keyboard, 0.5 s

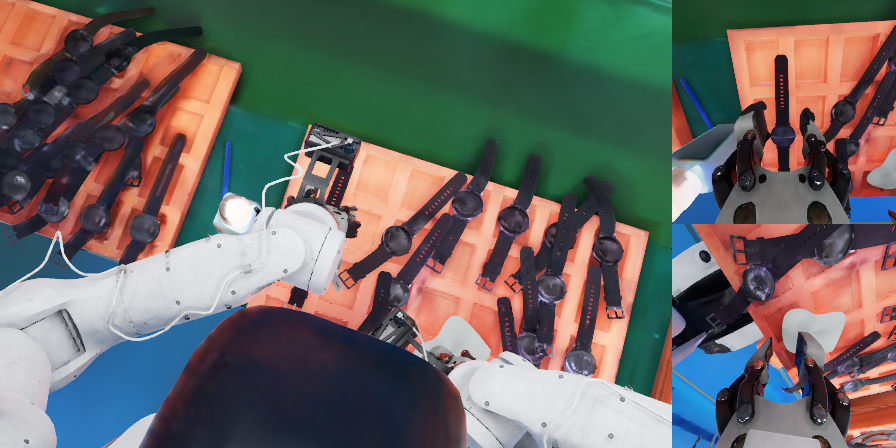R 127 1143 53, -20 96 18, 70 1 72, 31. L -7 1148 289, 16 89 43, 94 -1 -34, 43. Camera 1218, 0 97 22, 100 0 0

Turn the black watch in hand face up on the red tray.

L> r1
